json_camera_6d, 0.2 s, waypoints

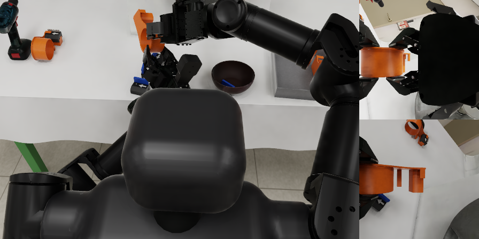R -67 -247 940, -51 -8 86, 86 -10 50, 47. L -74 -208 962, -36 -84 41, 85 -12 52, 47. Camera 685, -2 -68 -74
{"right": {"position": [-0.067, -0.247, 0.940], "rotation": [-0.041, -0.992, -0.121, 0.858, -0.097, 0.504], "gripper": 0.047}, "left": {"position": [-0.074, -0.208, 0.962], "rotation": [0.386, -0.533, -0.753, 0.848, -0.117, 0.518], "gripper": 0.047}}

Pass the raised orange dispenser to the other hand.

{"right": {"position": [-0.068, -0.245, 0.939], "rotation": [-0.043, -0.992, -0.116, 0.856, -0.096, 0.508], "gripper": 0.065}, "left": {"position": [-0.073, -0.208, 0.963], "rotation": [0.391, -0.536, -0.748, 0.847, -0.108, 0.520], "gripper": 0.000}}
